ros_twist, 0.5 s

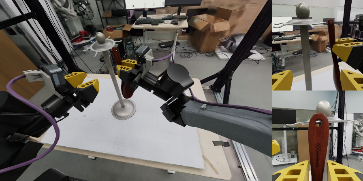R 353 122 342, 34 89 31, 94 -35 0, 17. L 280 210 342, 88 -45 13, -46 -89 0, 54. Camera 54 6 555, 65 16 -74, 16 -98 -8

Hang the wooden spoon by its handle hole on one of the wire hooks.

right_twist: {linear: {x: 0.004, y: 0.011, z: -0.001}, angular: {x: 0.08, y: -0.04, z: 0.00}}
right_gripper: {position: 0.000}
left_twist: {linear: {x: 0.000, y: 0.000, z: 0.000}, angular: {x: 0.00, y: 0.00, z: 0.00}}
left_gripper: {position: 0.055}
